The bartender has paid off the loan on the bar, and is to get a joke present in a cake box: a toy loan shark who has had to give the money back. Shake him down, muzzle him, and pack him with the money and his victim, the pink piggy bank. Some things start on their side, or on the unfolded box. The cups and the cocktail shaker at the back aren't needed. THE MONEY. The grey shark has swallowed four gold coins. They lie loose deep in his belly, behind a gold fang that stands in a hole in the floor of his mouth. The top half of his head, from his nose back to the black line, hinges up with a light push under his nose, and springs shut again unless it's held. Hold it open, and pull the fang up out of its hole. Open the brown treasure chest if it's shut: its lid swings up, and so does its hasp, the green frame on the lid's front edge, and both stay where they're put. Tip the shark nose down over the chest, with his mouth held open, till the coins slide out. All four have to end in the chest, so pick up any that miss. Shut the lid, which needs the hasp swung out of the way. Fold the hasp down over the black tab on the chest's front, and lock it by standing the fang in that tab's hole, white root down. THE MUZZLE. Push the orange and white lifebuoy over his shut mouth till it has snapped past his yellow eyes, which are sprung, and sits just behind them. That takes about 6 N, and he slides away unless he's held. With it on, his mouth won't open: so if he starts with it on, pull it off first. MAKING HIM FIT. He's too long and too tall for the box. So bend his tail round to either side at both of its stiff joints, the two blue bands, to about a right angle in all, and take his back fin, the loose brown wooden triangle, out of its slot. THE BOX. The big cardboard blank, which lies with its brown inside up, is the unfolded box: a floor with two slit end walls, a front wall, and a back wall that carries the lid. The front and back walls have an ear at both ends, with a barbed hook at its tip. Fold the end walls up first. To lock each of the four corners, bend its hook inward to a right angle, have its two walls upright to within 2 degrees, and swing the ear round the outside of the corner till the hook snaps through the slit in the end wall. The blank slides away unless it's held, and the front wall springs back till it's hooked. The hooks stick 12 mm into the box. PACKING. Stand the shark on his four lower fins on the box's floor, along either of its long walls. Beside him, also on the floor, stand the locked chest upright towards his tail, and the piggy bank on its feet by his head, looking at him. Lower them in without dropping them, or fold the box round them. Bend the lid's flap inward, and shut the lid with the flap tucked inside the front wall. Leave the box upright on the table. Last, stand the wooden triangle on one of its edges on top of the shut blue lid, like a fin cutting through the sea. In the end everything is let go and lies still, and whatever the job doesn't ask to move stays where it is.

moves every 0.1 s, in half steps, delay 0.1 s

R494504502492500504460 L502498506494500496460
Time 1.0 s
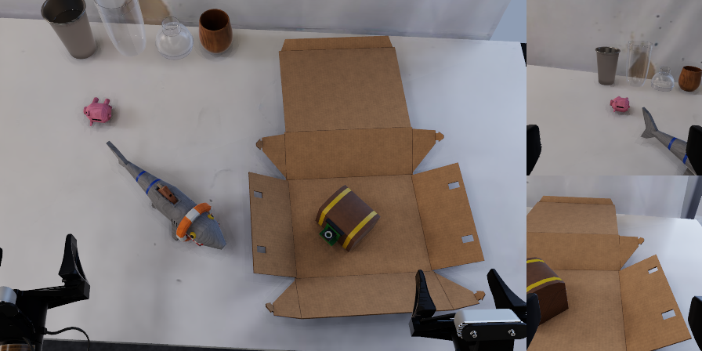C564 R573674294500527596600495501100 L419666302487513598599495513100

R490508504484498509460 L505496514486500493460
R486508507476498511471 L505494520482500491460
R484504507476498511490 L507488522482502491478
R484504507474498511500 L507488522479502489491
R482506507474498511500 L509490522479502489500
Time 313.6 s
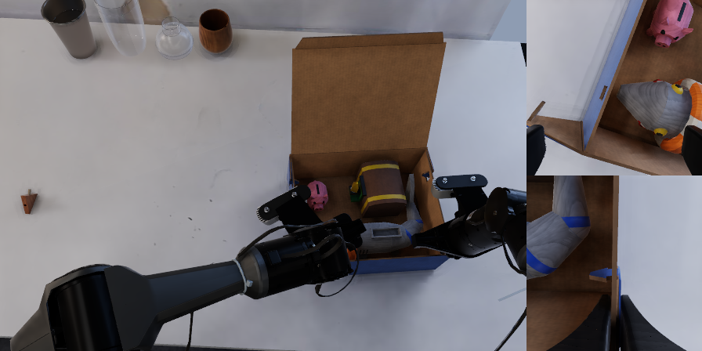C564 R580698312499599510600500508005 L520688307506596529588482543093

R500500506 L509490478487486483500
R500500506 L509490480487486483500
R500500506 L507488486491490486500
R500500506 L506488492494494490500
R500500506 L504488494498496492500
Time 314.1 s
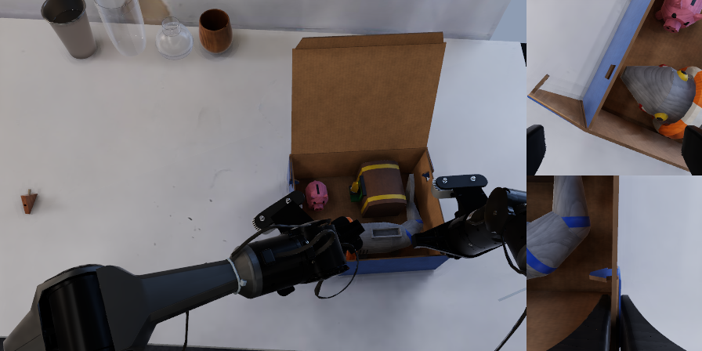C564 R580698312499599510600500508005 L521688304510597523584479550093

R500500506 L504488496498496494500
R500502506 L504488496498496494500
R500502506 L504488498498498494500
R500500506 L504488496500498494500
R500500506 L506488496500498494500
R500500506 L504488496500498494500
R500500506 L504488498500498494500
R500502506 L504488500500498494500
R500500506 L504488500500498494500
R500500506 L504488500500498494500
R500500506 L504488498
R500500506 L504488498
R500500506 L504490498
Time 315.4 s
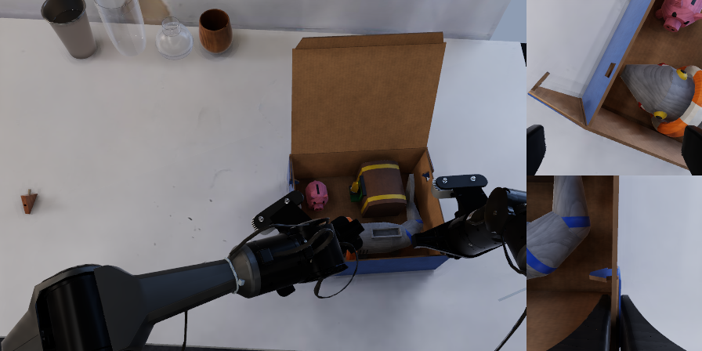C564 R580698312499599510600500508005 L521688304511597523584479550093

R500500506 L502494498
R500500506 L502494498
R500502506 L502492498
R500500506 L502494498
R500500506 L502494498
R500500506 L502494496
R500500506 L502492496
R500500506 L502492498
R500500506 L502492498
R500500506 L502504504496498500500
R500500506 L502514508496498502500
R500502506 L502524506494498506500
R500502506 L502532502492500508500
R500500506 L502534500492500510500
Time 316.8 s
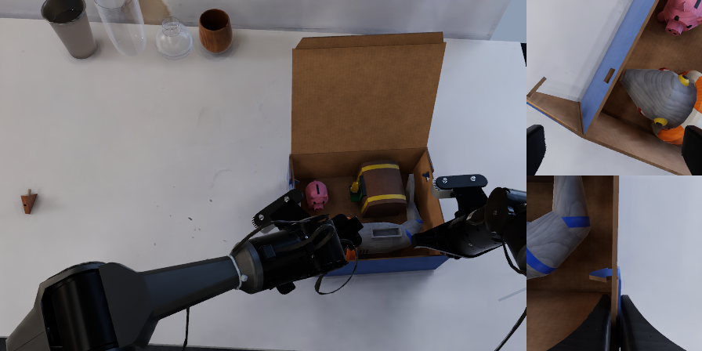C564 R580698312499599510600500508005 L521690305510597522583480552093

R500500506 L502534498492500510500
R500500506 L502522496494500508500
R500500506 L500510496496500504500
R500500506 L500502496
R500500506 L494502502494500502467
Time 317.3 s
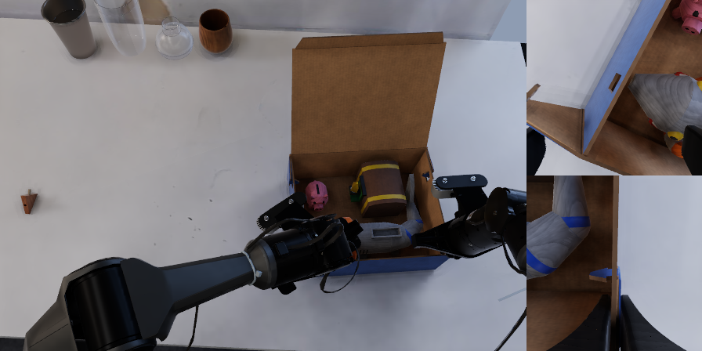C564 R580698312499599510600500508005 L521695306505598520584486552093

R500500506 L488502507492502502467
R500500506 L484504507492502502480
R500500506 L490502508
R500500506 L493502512500516504500
R500502506 L495502512506528508500
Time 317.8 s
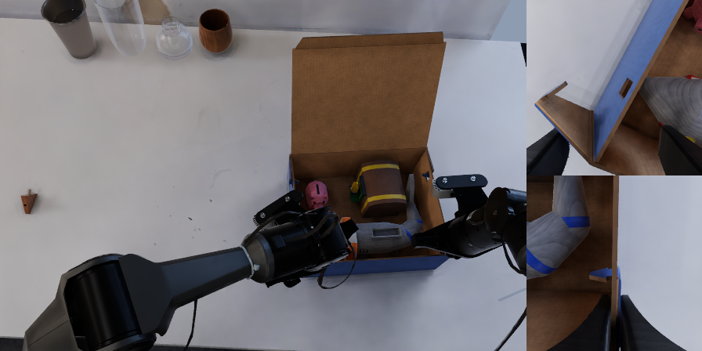C564 R580698312499599510600500508005 L519696306503599515586490551061

R500500504 L494504510509538512483
R500500504 L494506510511540516483
R500502504 L494504510505544512472
R500500504 L496502506496544506479
R500500504 L496502504498544508465
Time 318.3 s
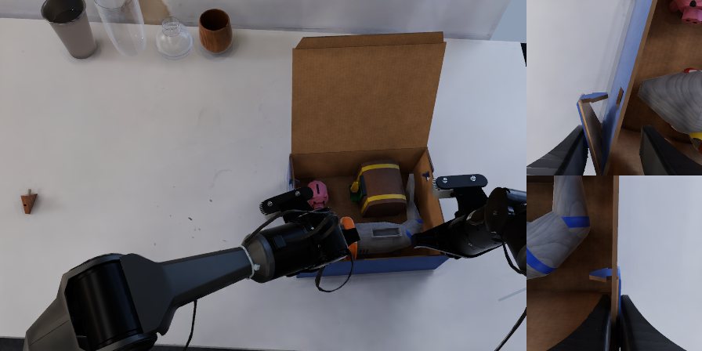C564 R580698312499599510600500508005 L518697307500599517596495528031

R500502504 L496502504500542510474
R500500504 L498500502502528506489
L500500502502512502495
hold
R502500504
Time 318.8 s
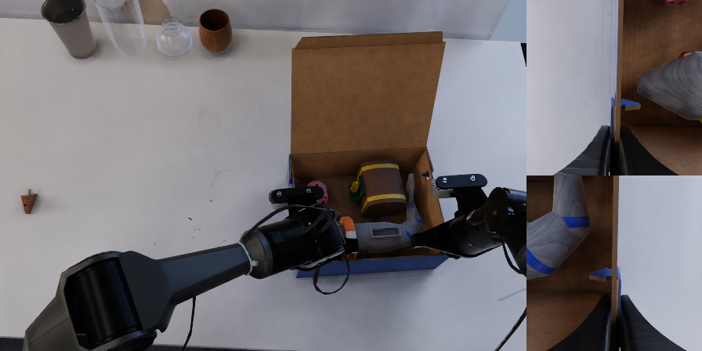C564 R580698312499599511600500508005 L517697307499599516600499508005

R502500504
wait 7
R502500504502500500525 L500500502500500500526
R502500504502500500525 L500500502500500500526
R500502498498500500517 L500500500500500500518
R497504480490500502500 L502498496
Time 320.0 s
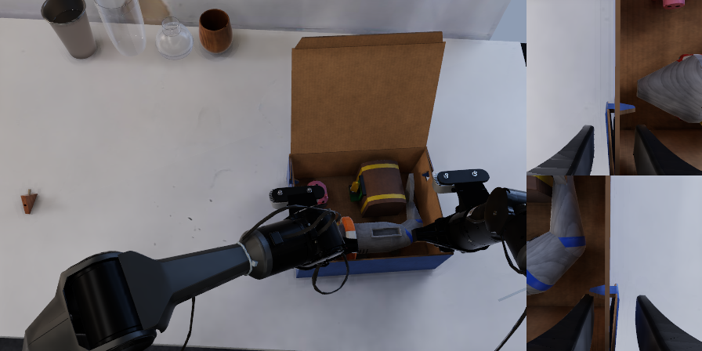C564 R581697315500599517600499508028 L517697308499598518600500506028

R495506476488500503500 L502498494
R495506476488500503500 L502498494
R495506476488498503500 L502498494
R495506474488498503500 L500498496
R495506474488500503500 L500498496
R495486474488500503500 L500478496500496494500
R495464474488500503500 L502458494503496488500
R495448474486498503500 L502442496505496484500
R495438472486500503500 L502434496507498482500
R495460468486500503500 L502454498505498488500
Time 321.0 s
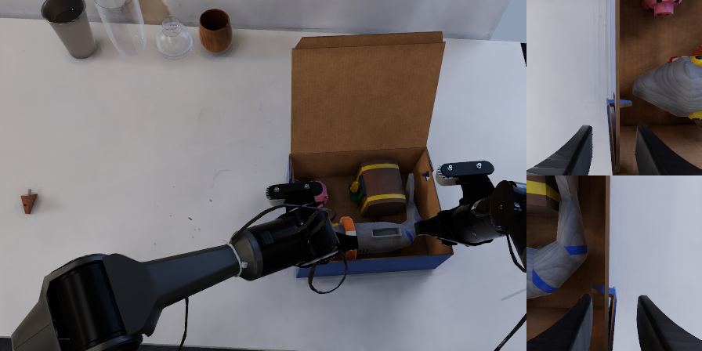C564 R581692317500598519600498509029 L517692308504598520600495505029

R495482466486500503500 L502476498502496492500
R497496468486500503500 L502490496
R497498468486500503500 L502494496
R490478490492500502500 L472496503502498498515
R482460509498500504500 L442498509504500500515
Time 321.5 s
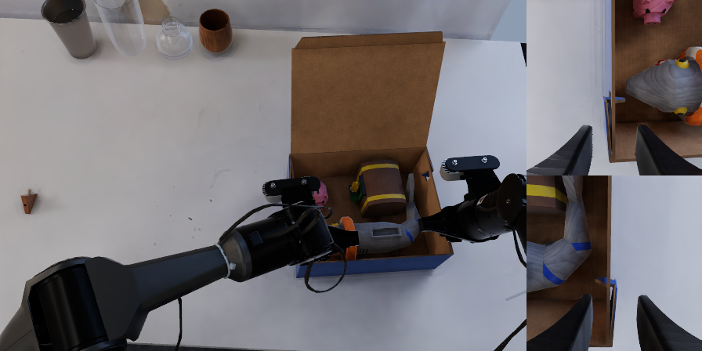C564 R581688317500598518600499508029 L517688308508597522599491505033

R477446525502500504500 L425500513506502500507
R478460511 L441498515
R476464511496498504500 L443498515506502498500
R475462515496498504500 L435498515506502500500
R471454523500498504500 L423498515506504500500
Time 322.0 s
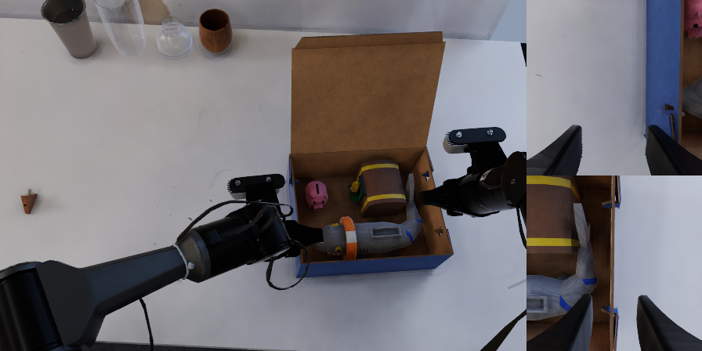C564 R579678326500596528600498508029 L503689310507597525600492505043

R474466511 L440496513
R476468511496500504500 L440498513506504500500
R475466517498500504500 L435498515506504500500
R473458525500500504500 L425500515506504500500
R479468513 L442498513
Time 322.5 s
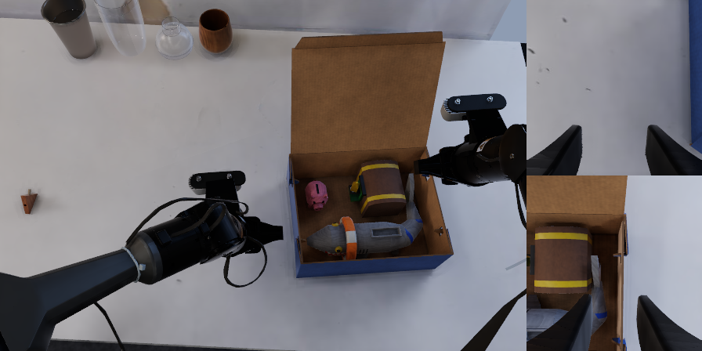C564 R575668337499593538600498508029 L488689313507596528600493502043

R479468513496500502500 L442498513506502500500
R479466517498498502500 L435498515506504500500
R475458525500498502500 L425500515506504500500
R481470513 L442498513506502500500
R481472513496500502500 L444500510504502498500
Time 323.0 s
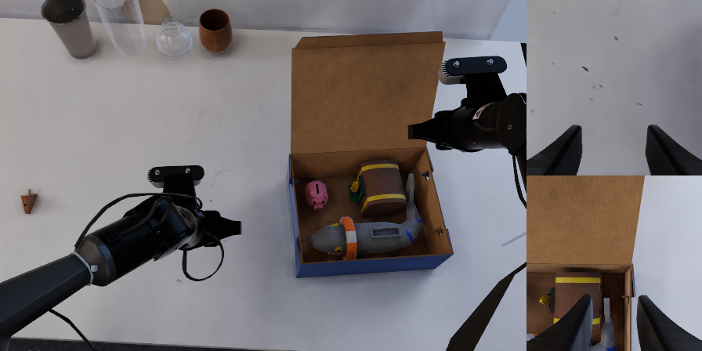C564 R571658347497588547600499508029 L472690317506595531600494499043

R481468517498500502500 L437500513506504498500
R481460525502500500500 L425502515506504500500
R485472513 L444500510
R485472515498498498500 L446502512504502498500
R483470519500498500500 L439504513506502498500
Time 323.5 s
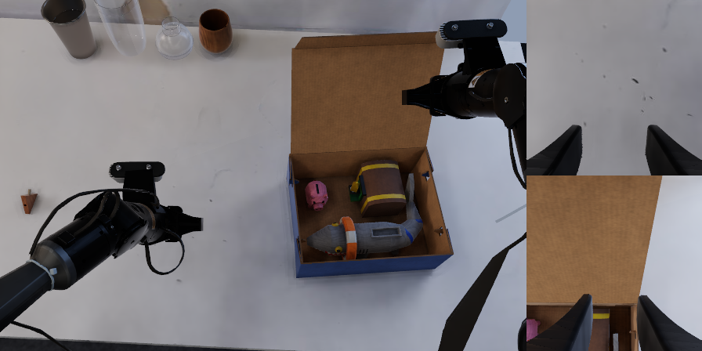C564 R567648356496583555600500508029 L458691319505594534600496497043

R481462527504498500500 L427506515506502498500
R485474515 L446504512506502498500
R485472517500500498500 L446504512506504498500
R485468523502500498500 L441506515506502498500
R483464529506500500500 L427508517508504500500
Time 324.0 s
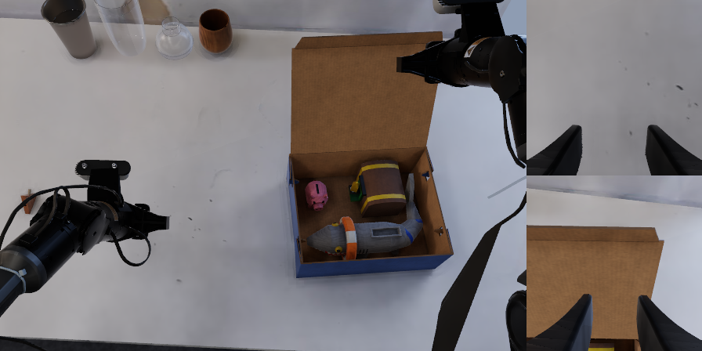C564 R564639366495577564600500508029 L444693322505593537600497495043

R487476517 L447506514506502498500
R483488523500500500500 L447506516506502498500
R482496535500500500500 L439508517508502498500
R478500545500500500500 L427512519508502500500
R483504531 L445512514
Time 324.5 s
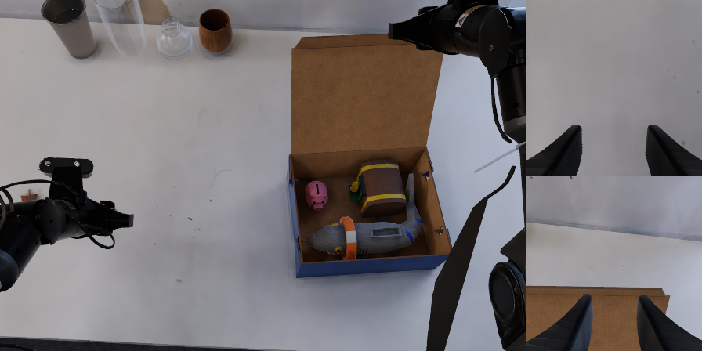C564 R560632376494570571600500508029 L429695324506591541600497492043

R485520527498502498500 L445514514504502500500
R487536525498502498500 L437516517504502500500
R485544533502502498500 L425518517504502500500
R489542523 L445512516
R493544514494500498476 L443510521506502500500
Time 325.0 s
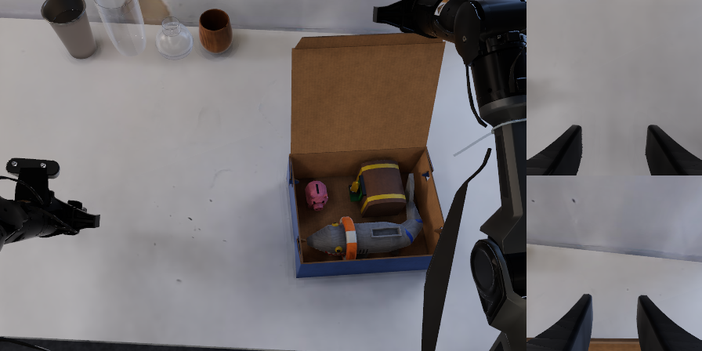C564 R557634386494565576600500508029 L415698326505590543599499490043

R496542506490500498476 L435508525508502500500
R500542504490500498490 L425508525508502500500
R500540498490500496500 L443504523508502498500
R500532492490500496500 L453504522506502498500
R501524488490500498500 L461504520506502496500
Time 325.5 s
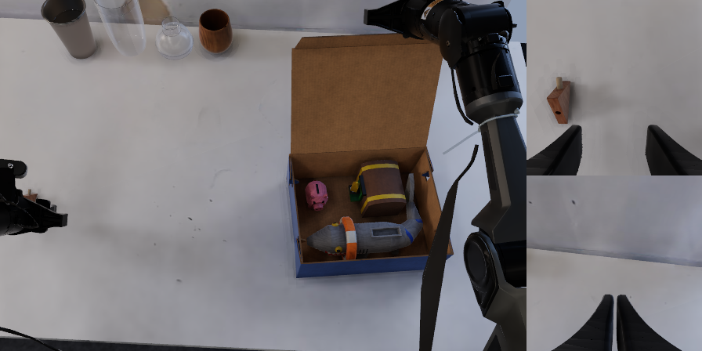C564 R556639390494563577600500508002 L401701329503589546599502489043

R501518486488500499500 L467504517504502496500
R501518484488500497500 L471502515504502496500
R501518484488500499500 L477500515504502496500
R501516482488500499500 L483498515504500494500
R501516482488500499500 L489498515504500494500
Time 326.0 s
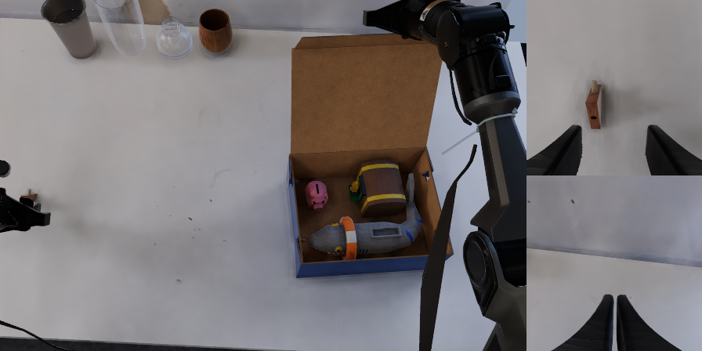C564 R556640391494563577600500508002 L393702331503588547599503487043

R501516482488500499500 L491498514504500494500
R501516482488500499500 L491498514504500494500
R501516482488500499500 L489498515504500494500
R501516482488500499500 L493498512504500494500
R501516482488500499500 L498496510504498494500
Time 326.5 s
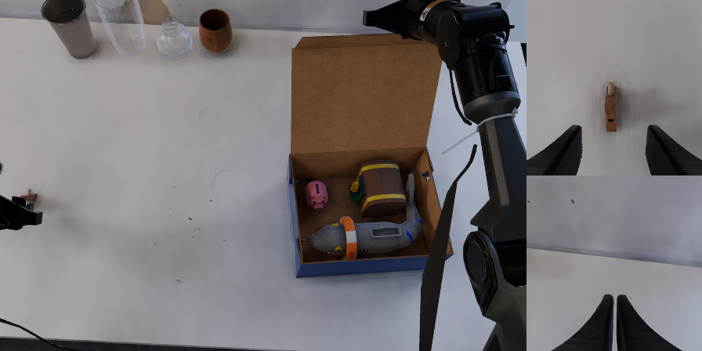C564 R556640391494563577600500508002 L390703332504588548599504486043

R501514484490500498500 L504496510504498494500
R499510488492500498500 L506496510502498494500
R500504492 L506496510502498494500
R500502494 L506496510502498494500
R500500496 L504496510502498494500
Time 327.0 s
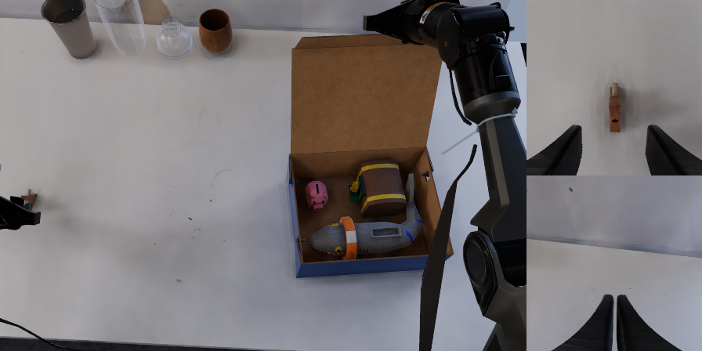C564 R556642389494567574600500508002 L389703332504587548599504486043

R500500496 L504496508502498494500
R500498496 L504496508502498494500
L504496510502500494500
L506496510502500494500
L506496510502500494500
L506496508502500494500
L506496508502500494500
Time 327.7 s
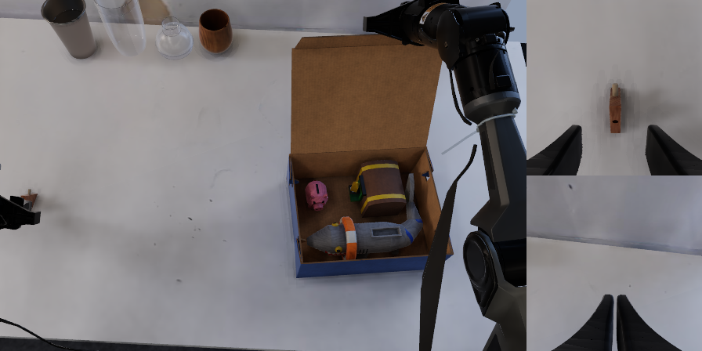C564 R556642389494567574600500508002 L389703332504587548599503486043

R498496500 L506496508502500494500
R498496500 L504496508502498494500
L504496508502498494500
L504498508
L504498508
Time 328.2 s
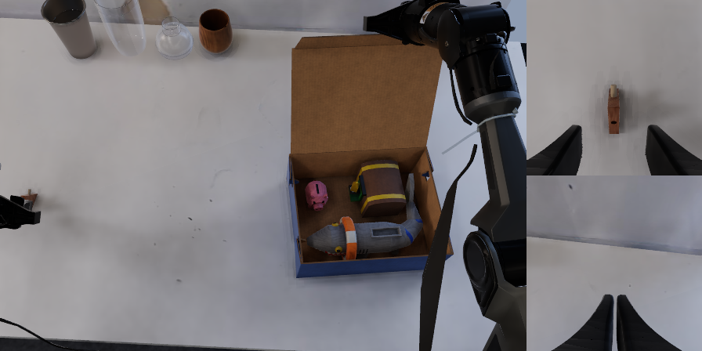C564 R556642389494567574600500508002 L389703332504587549599503486043

L502498508
L502496508
L504496508
L504498506
L504498506
L504498506
L504498506
R502510492496500500500 L505516520
R503522482492502500500 L503534534
R503526474490502500500 L502544538
R503526470488500499500 L502546540
R503524470488500499500 L497528528
R503530468486500499500 L497512518
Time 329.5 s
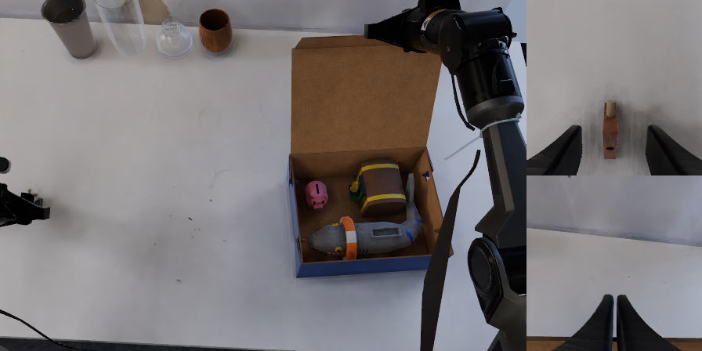C564 R557644385495570572600499508002 L390711337507587548599500487043

R502536466486500501500 L498500510502500502463
R502542464486500501500 L498498508502500502463
R502544464488500501500 L498498508502500500477
R501542466490500500500 L498498508
R499532478494500500500 L498498506
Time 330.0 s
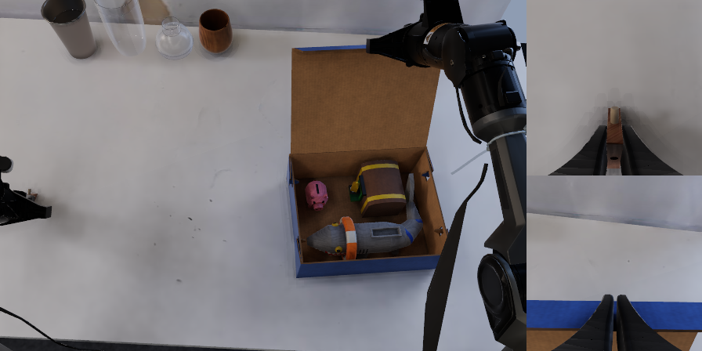C564 R557646379495573569600499508002 L390712338506587548599500487008

R497524486 L500498506
R500520492 L500476506
R500522494494500500500 L500454506
R500522494494500500500 L500458506
R498512508496500500500 L502470504
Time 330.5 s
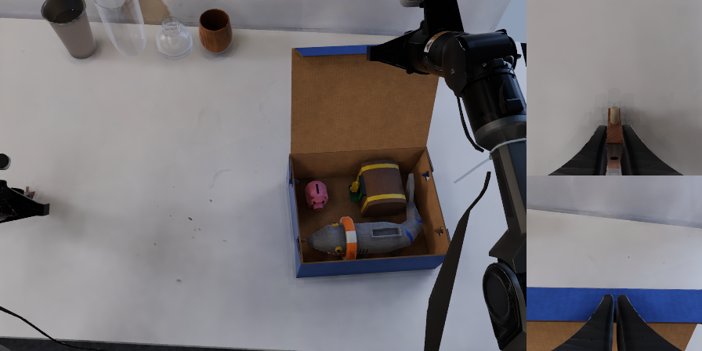C564 R557647378495572569600499508002 L390709338506587548599501487008

R499504520498502500500 L502484504
R497496526502502502500 L502488504
R499498520 L502488506
R499498518 L502488506
R499498516502500500500 L502488506
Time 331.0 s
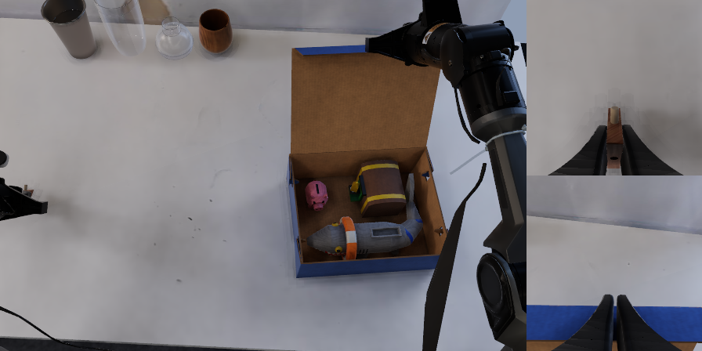C564 R557645381495571570600499508002 L390708338506588548599500487008

R499498516 L502488506
R499498516 L502488506
R499498516500500500500 L500490504
R499500516500500502500 L500494504
R499502514
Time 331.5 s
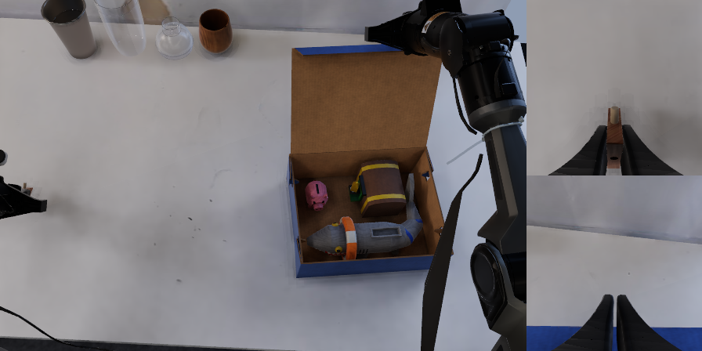C564 R556643384495570572600499508002 L390706339506587549599500487008

R498506508
R500510504
R500510502
R500510502
R500510502
R500510502
R500510502
R500508502
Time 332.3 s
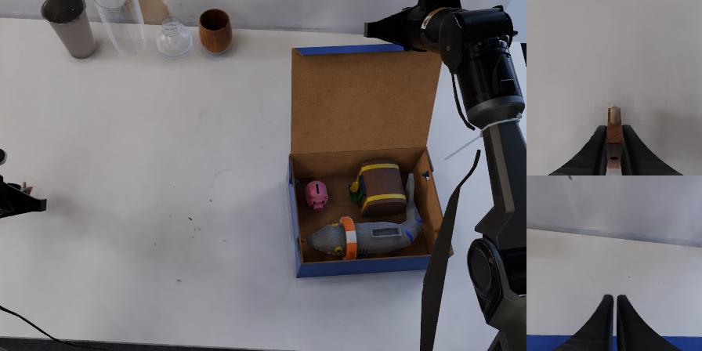C564 R556643386495570572600499508002 L390706339506587549599500487008

R502506500
R502502500
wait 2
R496510508 L530494493498506502500
R491520516498500500500 L558486487496514504500
R487526523496500500500 L581484482494522504500
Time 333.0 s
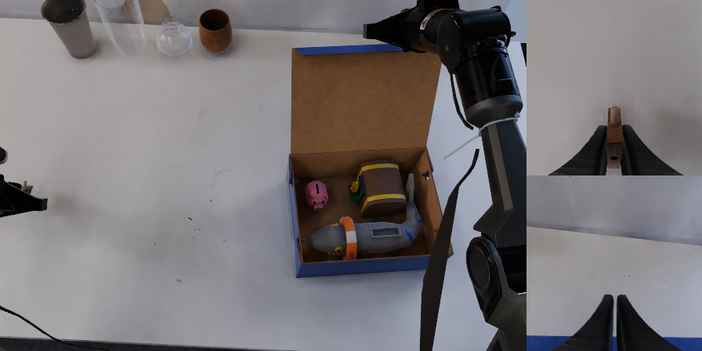C564 R556644386495570571600499508002 L392705339506587549599501485008

R487518519 L561494483494516502500
R485518517496500500500 L563496481494516500500
R483520519496500500500 L571494479492518500500
R481524521494500500500 L585490476492522500500
R487520515 L563496479494516500500
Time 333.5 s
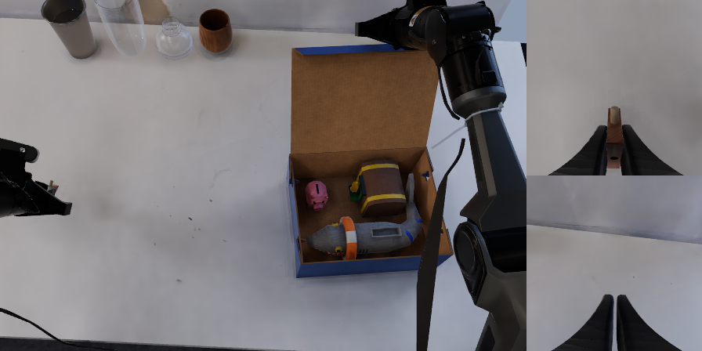C564 R553649391494572569600500508002 L408700337511588546595503470008

R487520515 L563496477494516500500
R485520517496500498500 L569492477494518500500
R485522523494502498500 L583488476494522500500
R489518515 L561496479494516500500
R494518498 L561496479496516500500
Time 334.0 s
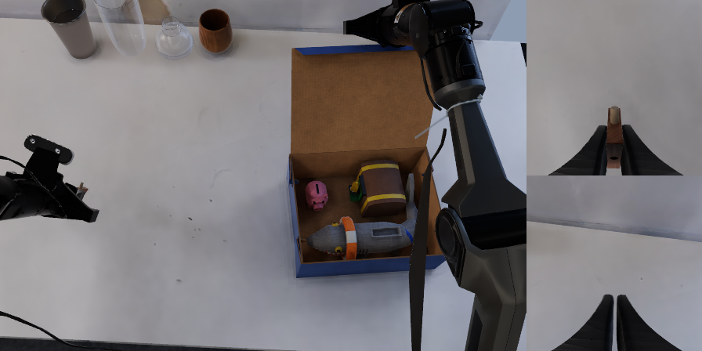C564 R550654395494575566600500509002 L420697334516589543591504458008

R499516488496500498500 L569492479496518500500
R501514484 L581488476496522500500
R501510488 L559494479496516500500
R500512492 L559494481496516500500
R500514494 L567490481496518500500
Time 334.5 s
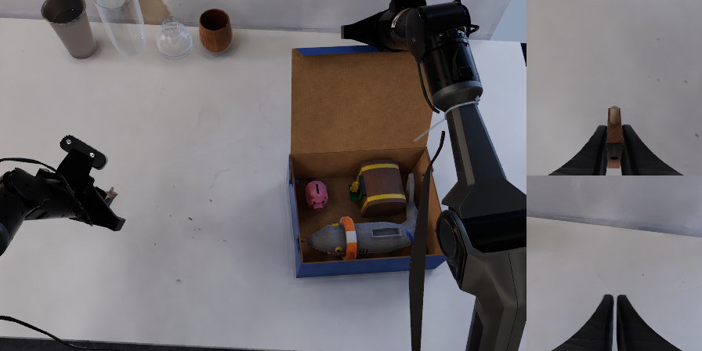C564 R550655394494575566600500509002 L434694331521590538584503447008

R500514494 L579484480496522500500
R500514494 L556486490498516500500
R501512488 L558484489498516500500
R501512482 L566482489500518500500
R501510480 L579478486500522500500
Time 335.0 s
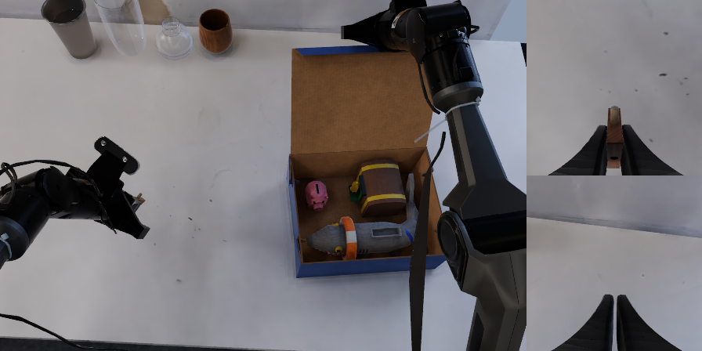C564 R550655393494574567600500509002 L447691328526591533577501436008

R501512482494502498500 L558486489500516500500
R501512482494502498500 L558486489500516500500
R501512480494502498500 L568482489500518500500
R501512476494502500500 L579480486500522500500
R499514480494502500500 L558488489498516502500
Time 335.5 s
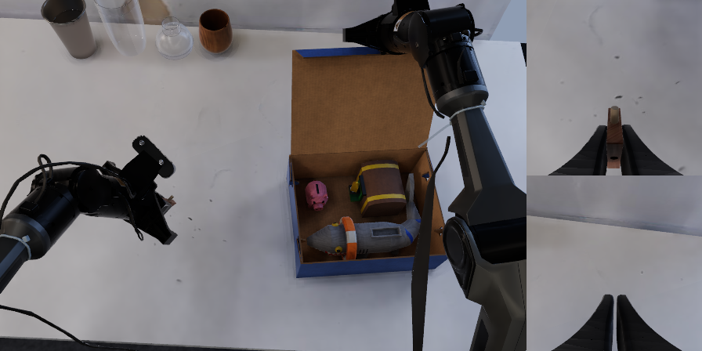C564 R550653391494574567600500509002 L463686325531590529565502424008

R499514480494502498500 L558492489498516502500
R501514478494502498500 L565492487498518500500
R501514476492502498500 L579488484498522500500
R501516480492502498500 L560492489498516500500
R501516478492502498500 L560494489498516500500
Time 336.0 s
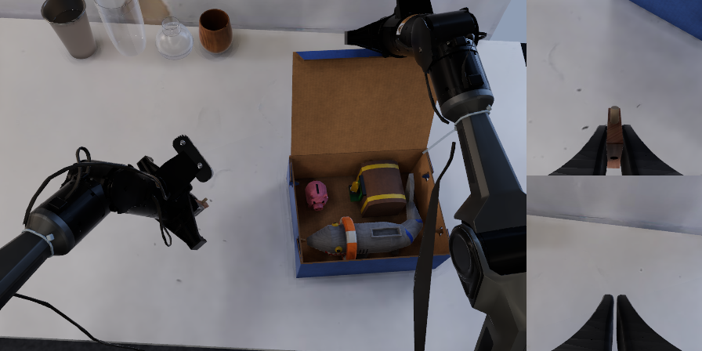C564 R551652389494574567600500509002 L475682323535590525556502417008

R501516476492502498500 L566492489498518500500
R503516474492502498500 L579488486500522498500
R501518478492500498500 L560494489500516498500
R501518474492500498500 L532502495500508500500
R501518470492500498500 L512508499
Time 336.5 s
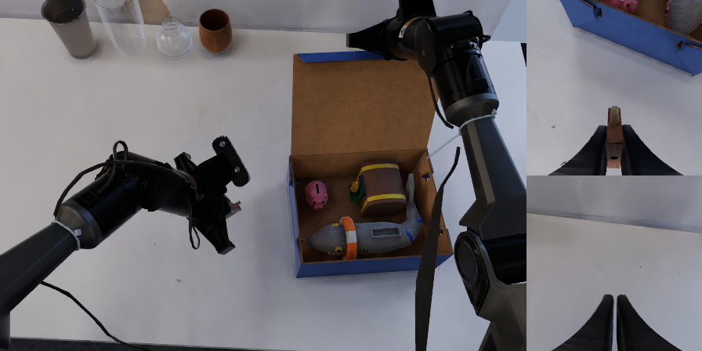C564 R551651386494574568600500509002 L488679320539590521545502411008

R500518464492502498500 L504510502
R500518462490502498500 L504510502
R502518462490502498500 L504508502
R504520460490502498500 L504508502
R504520458488502499500 L504510502
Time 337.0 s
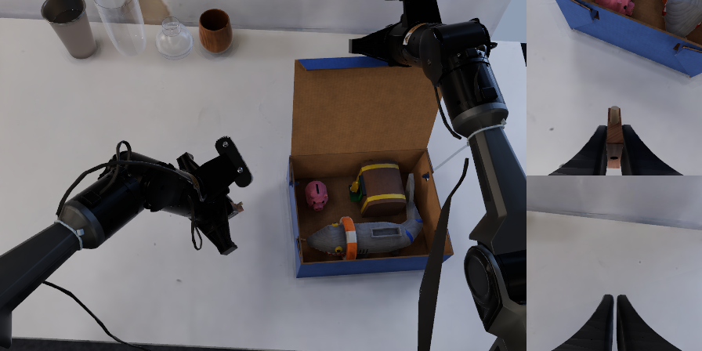C564 R551649382494573568600500508002 L489679320539590521545502410008

R504522458488502499500 L502510502
R504522456486500499500 L502510502
R502524452486500499500 L504510502
R502524448486500497500 L504510502
R502526446484502499500 L504510502
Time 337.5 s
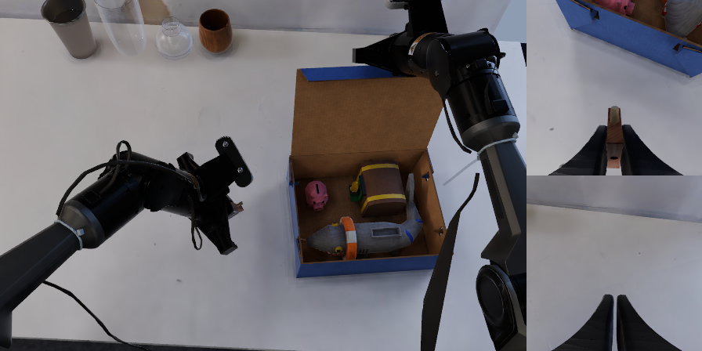C564 R552647375494574567600500509002 L489679320539590521545502411008

R503526442484502499500 L504510502
R505528438482502497500 L504510502
R505530432482502497500 L502506502
R505530428482502497500
R506536418480502497500
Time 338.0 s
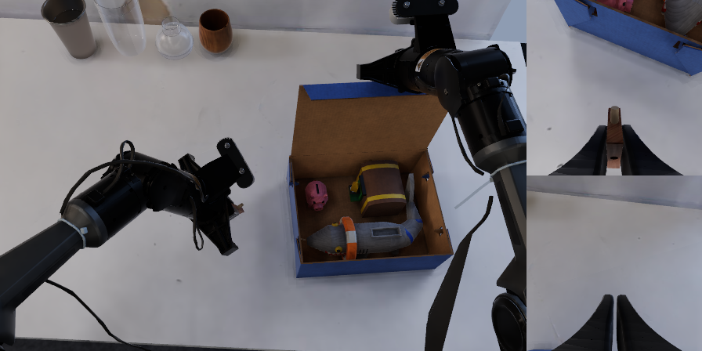C564 R552646367494575565600500509002 L489680320538590520544501410008

R506540412478502497500
R508546404474500497500
R507550398474500497500
R506546420478502497500
R504548420478502497500
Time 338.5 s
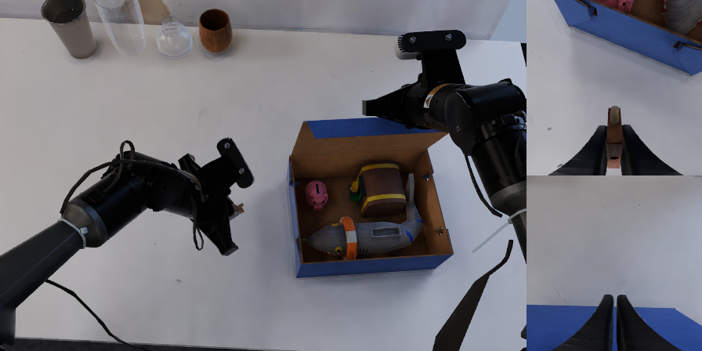C564 R553649351495580559600500509002 L489680320538590520544501410008

R506550414476502497500
R506550416478502497500
R506556414476502497500
R506558414478502497500
R506556420478500497500
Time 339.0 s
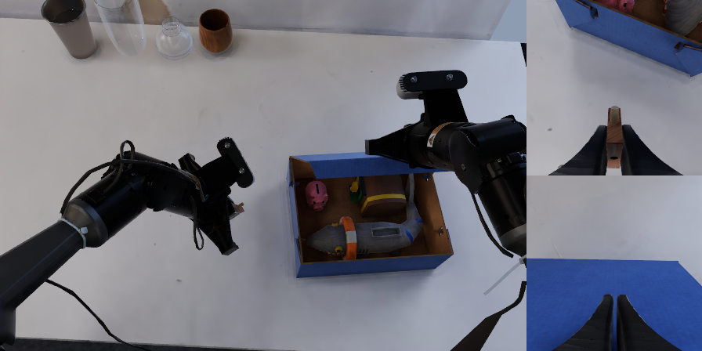C564 R554655337496586551600500508002 L489680320538590520544501410008

R505564424478500497500
R507574424478500497500
R505572432478502499500
R505578438478502499500
R504584444478500497500
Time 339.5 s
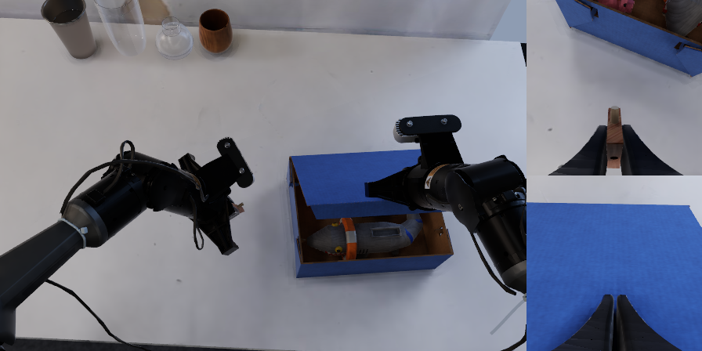C564 R556666325497591542600500509002 L489680320538590520544501410008

R504572452480500497500
R504578456476502497500
R504582460476502499500
R502588462476502499500
R502590466474502497500
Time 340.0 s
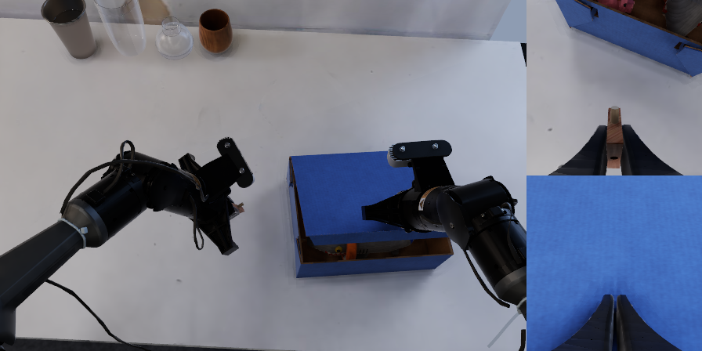C564 R556676319497594535600500509002 L489680320538590520544501410008

R501582472476502497500
R501576476478502499500
R501574480482500499500
R501572480482500499500
R499556482486500499500
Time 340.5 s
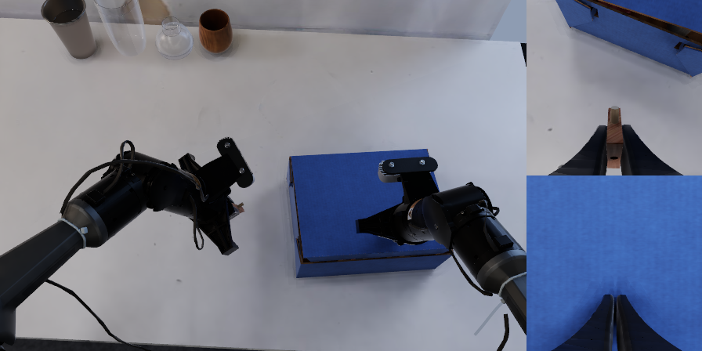C564 R556688317498597525600500509002 L489680320538590520544501410008

R499540484488500499500
R499528484490502500500
R501526484492502500500
R501524484492500500500
R499524484492500500500
